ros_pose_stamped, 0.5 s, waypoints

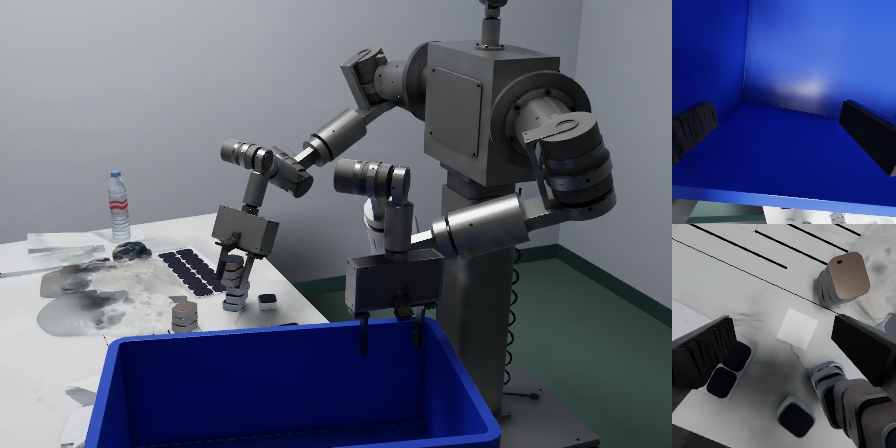R 579 -54 130, 36 19 -91, 50 -87 1, 74. L 420 535 228, 3 -1 -100, 100 2 3, 96. Camera 939 1677 911, -32 -88 -34, -94 34 0
right_pose: {position: {x: 0.5794, y: -0.0536, z: 0.1302}, orientation: {x: -0.944, y: -0.254, z: -0.203, w: 0.047}}
right_gripper: {position: 0.0740}
left_pose: {position: {x: 0.4203, y: 0.5353, z: 0.2277}, orientation: {x: 0.700, y: 0.714, z: 0.008, w: 0.014}}
left_gripper: {position: 0.0960}

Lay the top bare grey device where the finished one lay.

right_pose: {position: {x: 0.6912, y: -0.0941, z: 0.0930}, orientation: {x: -0.898, y: -0.369, z: -0.221, w: 0.090}}
right_gripper: {position: 0.0734}
